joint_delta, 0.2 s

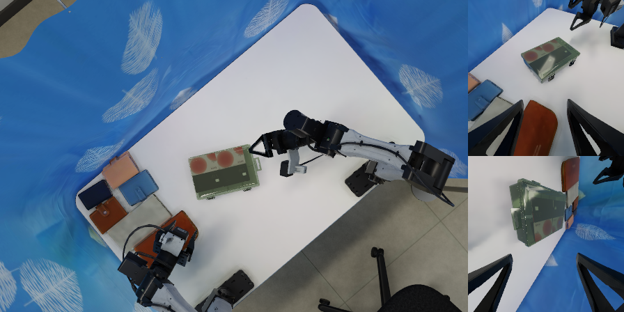R joints 27 80 38 -3 -29 -116, 278 -77 119, 33 72 -61, 24 56 79, 97. L joints 19 77 45 -54 52 79, 244 252 132, 29 -74 -61, -90 -43 8, 66. Camera 273 27 1459, 3 -2 -100, -64 -76 -1

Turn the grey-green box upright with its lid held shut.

R498510504495507496501 L500500500500500500499
